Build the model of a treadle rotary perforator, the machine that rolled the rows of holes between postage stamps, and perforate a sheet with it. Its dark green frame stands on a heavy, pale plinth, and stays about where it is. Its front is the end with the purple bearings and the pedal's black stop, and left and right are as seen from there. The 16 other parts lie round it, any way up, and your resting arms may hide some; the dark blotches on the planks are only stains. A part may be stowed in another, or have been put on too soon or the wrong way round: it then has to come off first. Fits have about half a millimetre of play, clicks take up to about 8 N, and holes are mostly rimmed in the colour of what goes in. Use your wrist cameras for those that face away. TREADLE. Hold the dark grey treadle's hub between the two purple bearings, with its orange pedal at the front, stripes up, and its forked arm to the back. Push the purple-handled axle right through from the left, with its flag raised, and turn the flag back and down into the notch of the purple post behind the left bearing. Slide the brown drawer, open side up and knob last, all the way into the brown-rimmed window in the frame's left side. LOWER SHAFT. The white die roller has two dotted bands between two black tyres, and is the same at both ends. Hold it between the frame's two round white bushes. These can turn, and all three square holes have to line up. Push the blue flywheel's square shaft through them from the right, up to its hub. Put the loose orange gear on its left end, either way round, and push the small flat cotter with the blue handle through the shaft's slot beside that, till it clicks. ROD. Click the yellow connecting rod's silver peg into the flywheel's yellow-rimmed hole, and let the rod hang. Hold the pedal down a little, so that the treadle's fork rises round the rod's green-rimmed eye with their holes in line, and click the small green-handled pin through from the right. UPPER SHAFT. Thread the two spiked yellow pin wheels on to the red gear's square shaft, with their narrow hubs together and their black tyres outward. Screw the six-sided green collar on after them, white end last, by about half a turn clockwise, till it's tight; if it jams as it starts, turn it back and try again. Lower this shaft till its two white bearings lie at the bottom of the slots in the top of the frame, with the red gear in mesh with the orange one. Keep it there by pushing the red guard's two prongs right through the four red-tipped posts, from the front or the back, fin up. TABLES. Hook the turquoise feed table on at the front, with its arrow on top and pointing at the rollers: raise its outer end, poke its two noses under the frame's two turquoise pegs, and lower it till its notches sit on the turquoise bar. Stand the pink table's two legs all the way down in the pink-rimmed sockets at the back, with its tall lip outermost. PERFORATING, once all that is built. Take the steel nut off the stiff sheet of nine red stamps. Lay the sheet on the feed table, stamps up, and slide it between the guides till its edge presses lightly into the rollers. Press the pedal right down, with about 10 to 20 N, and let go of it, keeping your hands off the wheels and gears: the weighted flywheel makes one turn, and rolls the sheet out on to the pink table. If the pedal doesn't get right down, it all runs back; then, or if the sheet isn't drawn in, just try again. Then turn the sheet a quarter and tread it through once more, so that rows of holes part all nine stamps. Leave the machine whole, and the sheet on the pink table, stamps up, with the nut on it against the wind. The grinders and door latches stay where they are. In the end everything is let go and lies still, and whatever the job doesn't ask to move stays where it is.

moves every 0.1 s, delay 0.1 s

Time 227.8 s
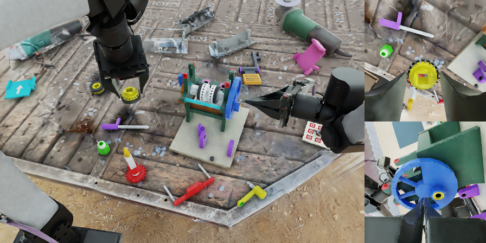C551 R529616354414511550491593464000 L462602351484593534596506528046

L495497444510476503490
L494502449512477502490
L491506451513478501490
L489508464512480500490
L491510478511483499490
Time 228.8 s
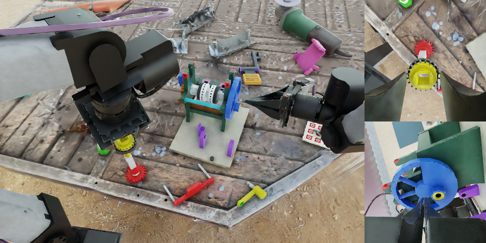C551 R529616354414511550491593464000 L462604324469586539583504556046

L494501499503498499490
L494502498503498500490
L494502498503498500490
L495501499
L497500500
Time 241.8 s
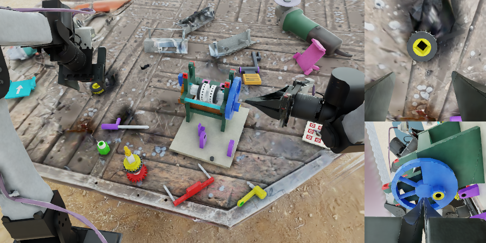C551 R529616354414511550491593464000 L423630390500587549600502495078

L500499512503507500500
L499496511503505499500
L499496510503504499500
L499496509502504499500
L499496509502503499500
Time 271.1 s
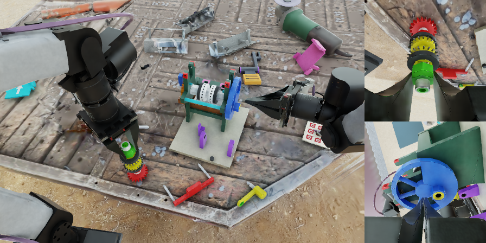C551 R529616354414511550491593464000 L462616323499600500579501561026

L497504499499564503490
L497504499499564502490
L497504500499563502490
L497504500499563502490
L496504502500563502490
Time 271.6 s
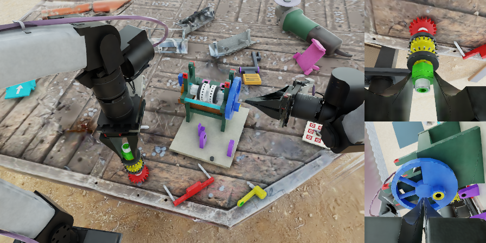C551 R529616354414511550491593464000 L464616322500600500599500488026

L496505502500563502490
L497505502500562502490
L497505503500562502490
L497505504500562502490
L497505504500562503490
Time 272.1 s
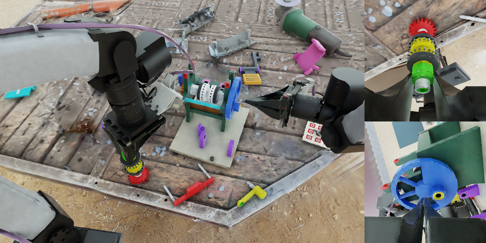C551 R529616354414511550491593464000 L464617320502600500562499422026

L497505503500563503490
L496506502500563502490
L496506502500563501490
L497506502500562501490
L497506503500562502490
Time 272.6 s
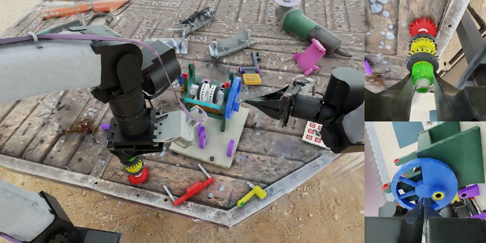C551 R529616354414511550491593464000 L464617319502600499490500400026

L497506502500563502490
L499506501500564502490
L501506499499564501490
L503506498497564501490
L503506497497547501490
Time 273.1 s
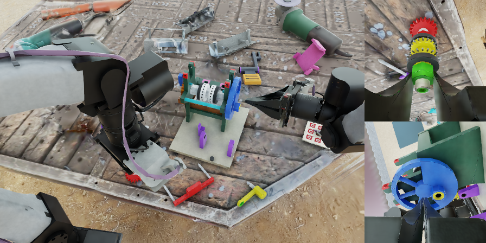C551 R529616354414511550491593464000 L461617320501600501425501434026

L503506496497529501490
L502505496497515501490
L502505495496508500490
L501506495496504500490
L501506494496503500490
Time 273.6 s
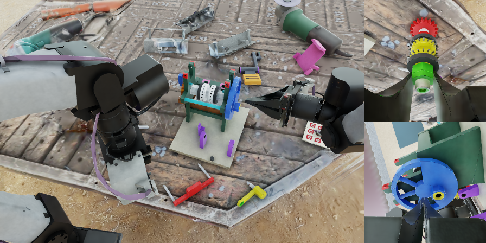C551 R529616354414511550491593464000 L461617321499600501408500461026

L501506494496502499490
L501506494496501499490
L504499496497501499490
L506492499499501498490
L506485502501500496490
L505477505504499495490
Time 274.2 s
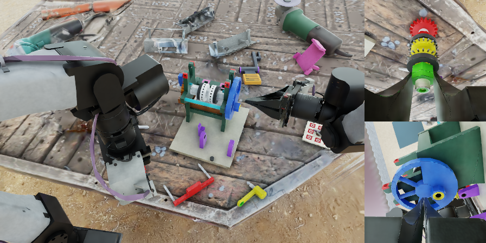C551 R529616354414511550491593464000 L461617321499600501408500462026

L506472506505498494490
L506469507506497494490
L505473506505497495490
L504477505504498496490
L502490503502499499490
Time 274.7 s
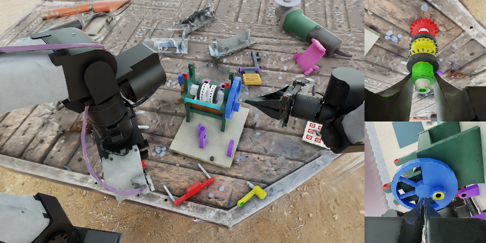C551 R529616354414511550491593464000 L461612321501600502408501462026

L502500502500500501490
L502501502
L500500502
L500499502
L500499502
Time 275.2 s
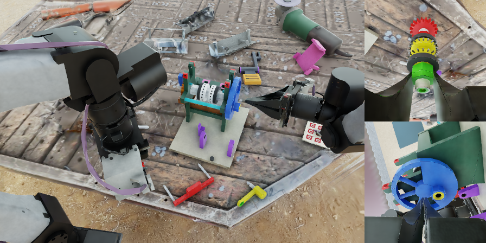C551 R529616354414511550491593464000 L461612320499600501408500462026

L500499502
L500499502
L500498502
L500498501
L501498502
L501498502
L501498502
L501498501
L501498501
L501498501
L501498501
L501498501
L501498501
L501498501
L501498501
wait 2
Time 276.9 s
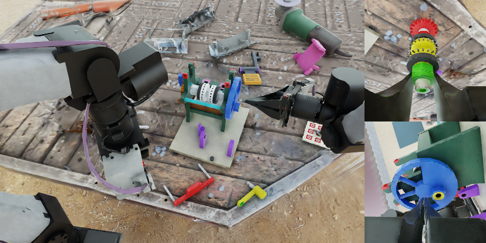C551 R529616354414511550491593464000 L462612321500600501408500462026

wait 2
R510493501502499499514 L505488503503498499490
R521486502504498498508 L510475507505496497490
R538481506506497497511 L518460511510493496490
R549474509509496495500 L522452513513491497490
R551473509511495494511 L525447515515489496490
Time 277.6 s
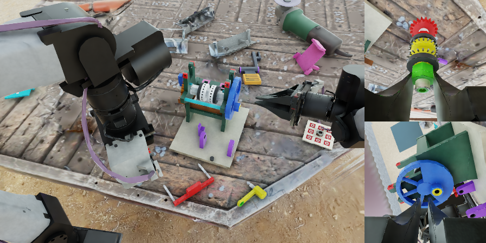C551 R535616355415515550491590458009 L465604323503600507409506460026

R548472506513494494508 L526445518516487495490
R541471504515493494511 L527445520518485494490
R537470504515493493508 L529446521519484493490
R533476505514493494511 L533449524521482489490
R531482507514494494508 L536451527522481486490
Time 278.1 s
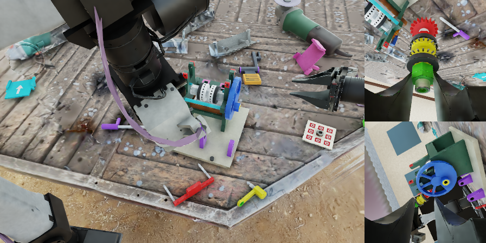C551 R556611359415521548495588453029 L481578330511594531416526452026

R531483512514495493511 L538459529522479483490
R532487516513495493507 L540465531522478481490
R532489517512496491511 L539484531521477482490
R531489515512497489508 L538499530519477482490
R528483512513497488512 L535508528517478482490
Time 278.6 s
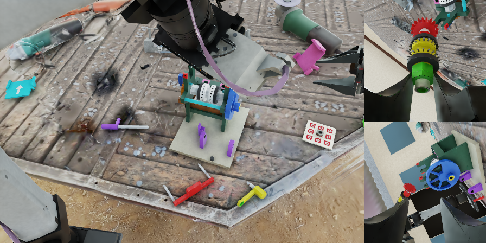C551 R569604364414526545502588453046 L502565342525576560441562447026

R528479512512496487508 L531514526516480483490
R525474512511495486511 L520517519512484488490
R523471513511495484507 L510516513508487493490
R510465512510493482505 L500512507505491498490
R499460510509492481500 L497508504503494500490
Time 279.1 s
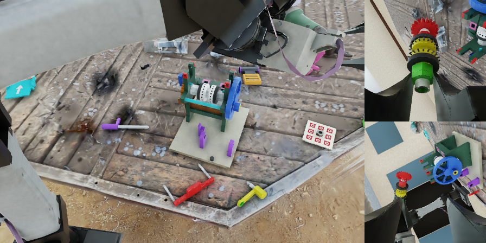C551 R577591367416535542515589457062 L516567350529557577469581451026

R485459508505494481500 L496508502502496502490
R472460505501495481500 L497508501502497503490
R455456497498497483500 L497508501501498503490
R446453491497500483500 L498508501501498503490
R438468489492504487500 L498507500
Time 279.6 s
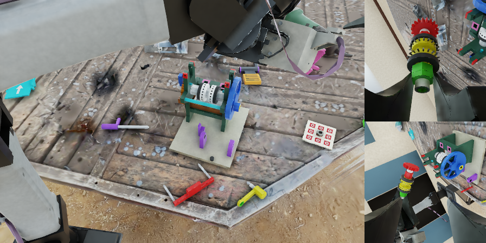C551 R568570367423552538540584464062 L515568351527556578471582451026

R434480489489507489500 L499505500
R433494486485511493500 L500502500
R434500483482514496500
R439507481482517499500
R443511481482518501500
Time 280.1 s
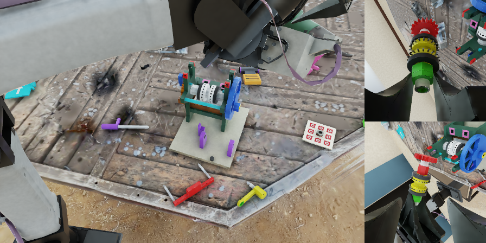C551 R539565362432565534549575455062 L515569351525556579470582451026

R458511483484517502500
R471509487487515502500
R488504493491512502500
R496499495495508501500
R499495497498505500500
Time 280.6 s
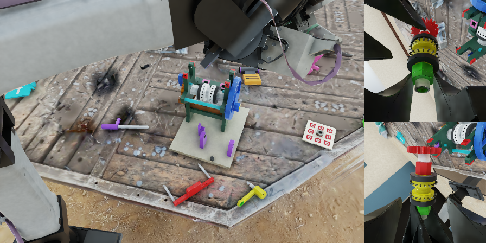C551 R524570358436569533540567438062 L515569351525556579470582451026

R498494496
R498493496
R497493495
R498494496
R499497497
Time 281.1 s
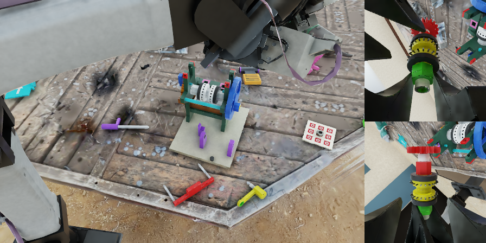C551 R524569358437570534538566436062 L515569351525556579470582451026

hold
R500502500
R499502500
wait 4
R498511505498500500500
R495522510495500500500
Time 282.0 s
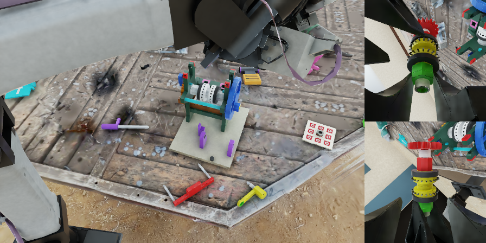C551 R523569357437569535538567436062 L515569351525556579470582451026

R491527511494500500500
R486530512494499500500
R484533511494499499500
R484532511495500499500
R486529511495500499500
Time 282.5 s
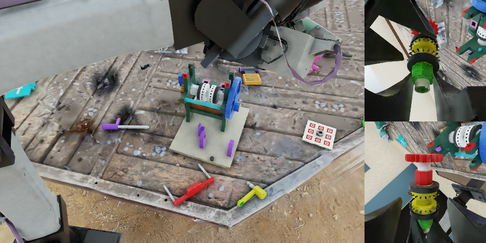C551 R519574360436569533539567436062 L515569351525556579470582451026

R488528510495501499500
R492525509495501499500
R495522506495501499500
R498508503498501500500
R500497499500501500500
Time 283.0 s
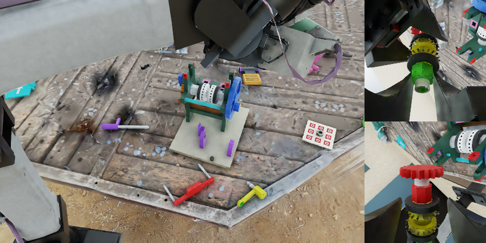C551 R515578362436569533538566436062 L515569351525556579470582451026

R500496499
R500497499
R500496499
R501496499
R501496499
R501496499
R500496499
R500496500
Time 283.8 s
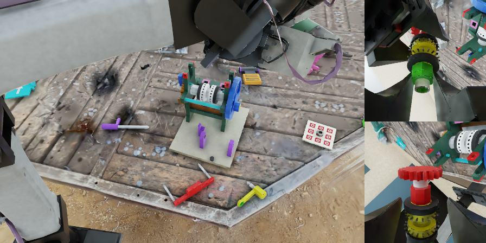C551 R515579362436570533538566435062 L515569351525556579470582451026

R500495500
R500495500
R500495501
R500495501
R500496501
R500498500
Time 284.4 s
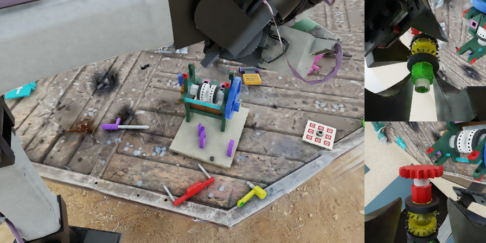C551 R515578361436570533538566435062 L515569351525556579470582451026

hold
hold
hold
hold
R500501500500500500460
R500501500500500500460
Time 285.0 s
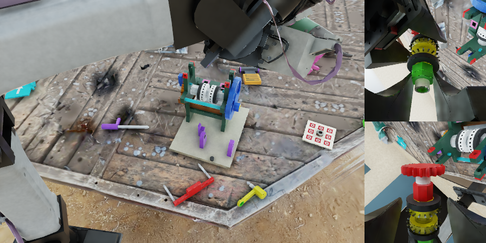C551 R515578361436569534538566435055 L515569351525556579470582451026

R500501500500499500460
R500501500500499500460
R500501500500500500460
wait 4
L499500500502504506490
L499500500504509513490
L499501500506513519490
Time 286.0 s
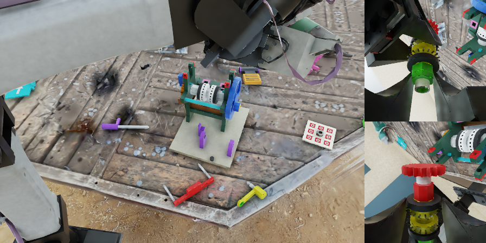C551 R515577362436569534538566436047 L515569351525556579469582452026

R500502500 L499502500507515522490
R499502499 L498502499508516524490
R498501498 L497501498507517524490
R497501497 L496500497507518524490
R497501497 L496500497507518524490
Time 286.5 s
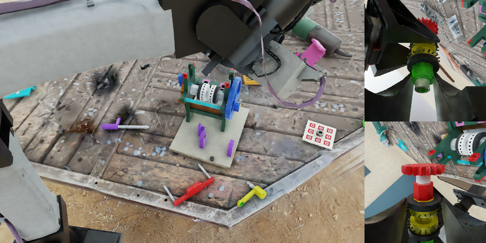C551 R516578362438570535538566436047 L515570352524556579443574465026

R497501497 L496500497507518525490
R498501498 L496501498507518525490
R498501498 L497501498507518525490
R499502498 L497501498507519526490
R499502499 L497502498505514520490
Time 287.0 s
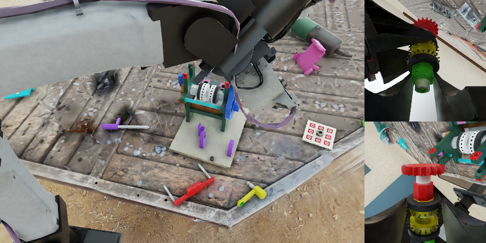C551 R515577362437569535538567436047 L515569351525556579420558483026

R499502499 L497502499503510513490
R500502500 L498502499502507508490
R500502500 L498502498501505506490
R500502500 L498502498500505504490
R500502500 L497502499500504504490
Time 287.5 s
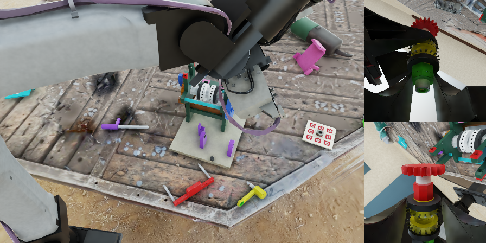C551 R515577362436569534538567436047 L514569351524557579413549492026

R500502500 L498502499500503503490
R500502501 L499502498
R500502501 L499502499
L499502499
R500502501 L499502499
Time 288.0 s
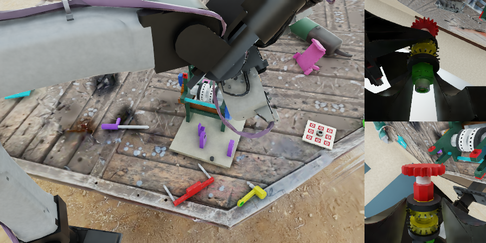C551 R515577361436569533538566436047 L514569351525557578411546495026

R500501502
R501501502
R501500502
R501500502
R501500502
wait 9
L500500500500500499514
L500500500500500499514
L500500500500500500512
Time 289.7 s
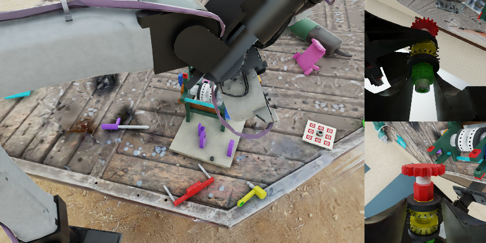C551 R515578361436569533538566435047 L514570351526557578411546495032

hold
R499498500 L500502501
R499498500 L500502501
R499497499 L500502501499497497500
R499497499 L500502501498494493500
R499497499 L500502501495488484500
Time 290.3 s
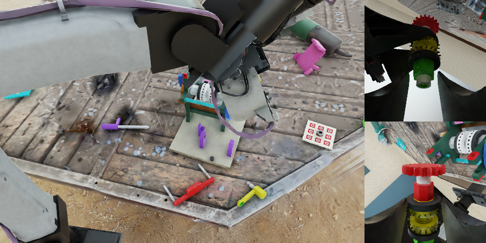C551 R515578362437570534538566435047 L514569351526557578412548494038

R499497500 L500501501492483477500
R499498499 L502500502490478470500
R499497500 L505499503490475465500
R500498500 L505502502489474463500
L504504501488473463500
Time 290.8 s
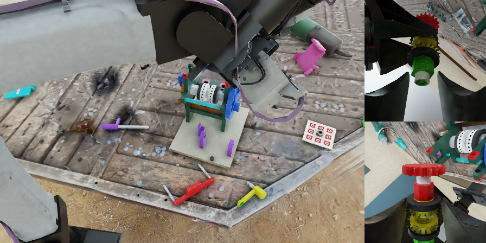C551 R515578361437570533538566435047 L513569350526556578434570472038

L504503502489474464500
L506502502489474464500
L505503502491479471500
L505504503493483477500
L504504504495489485500
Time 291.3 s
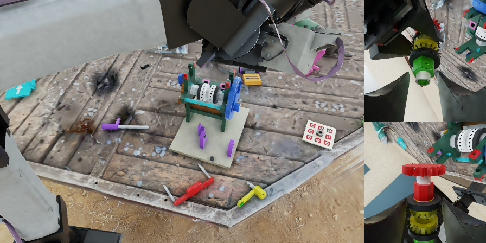C551 R515578361436569533538566435047 L514568350526555579478583449038

L504504505497493492500
L504503505498496496500
L504502506499497498500
L504502506
L504502506
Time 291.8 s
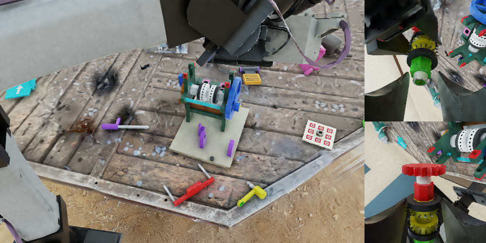C551 R515578361436569533538566435047 L515568349526555579489584446038

L503503505
L501501503
hold
hold
hold
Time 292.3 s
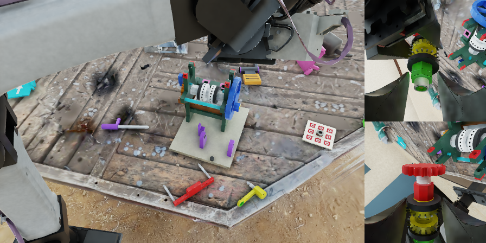C551 R515578361436569533538566435047 L515569351525555580490583446038

hold
hold
L500500500500500500461
L500500500500500500461
L500500500500500500475
L500500500500500500475
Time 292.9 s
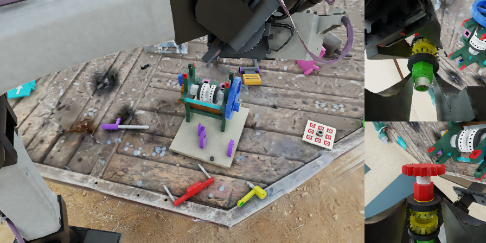C551 R515578361436569534538566435047 L515569351525555580490583445026

L500500500500500500475
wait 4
L500500500502504506490
L500500500504509513490
L500500500506513519490
L500501500507516523490
R500502499 L499503499507517525490
R498502498 L498503497508518527490
R497502497 L500500500500500500490
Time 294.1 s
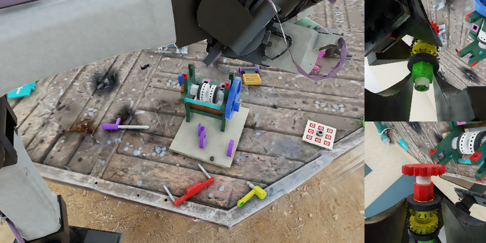C551 R516577362437569535537567435047 L516569352526555579471583452026

R497501496 L500500500500500500490
R497501496
R498501497
R498501497
R498501497 L500499500500500499514
R498501497 L500500500500500499512
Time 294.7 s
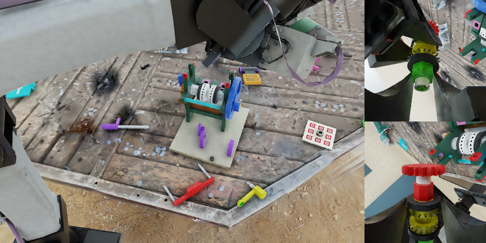C551 R516577362437569535537567435047 L516569351526556579467582453026

R498501497 L500500500500500499510
hold
R502500502
R502500502
R500505505503497498490 L499493497500499498500
R497510508505493495490 L498485494500499496500
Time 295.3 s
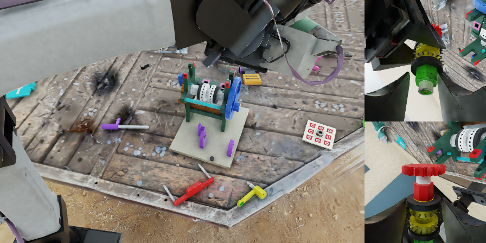C551 R515578361436570533539566436047 L516569351526555579468582453037

R494512508512485489490 L495479486501499496500
R492514508518480484490 L494474478501499496500
R492514506523476479490 L485468475500496494500
R494516507526475476490 L478461475499493491500
R496519509528474474490 L461462486495484484500
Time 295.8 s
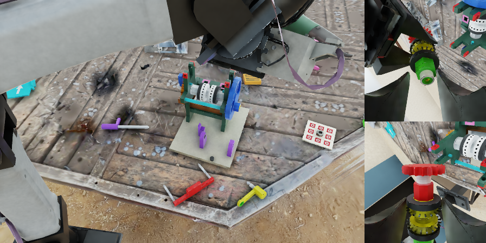C551 R510578361436570530557571458047 L513568346523561576467578447037

R499521511529473473490 L446466495490477479500
R498517511529472474490 L438473499487472475500
R498510511530471475490 L437480501486469473500
R498507510530470475490 L441486498486468472500
R498508510529470475490 L443490496486468472500
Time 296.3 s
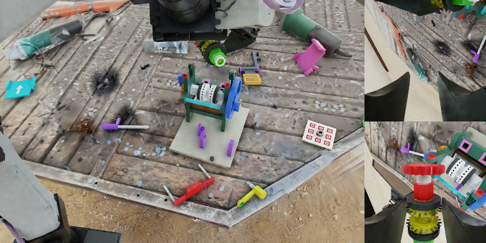C551 R507585361444577531582556508047 L490559346510569572502572431037

R498510511529470475490 L444493496487468472500
R499511511528470474490 L445495495487469472500
R498509513529470474490 L447503493487469473500
R497507516530471475490 L448510492486470475500
R500503512529471475490 L451512493488470474500
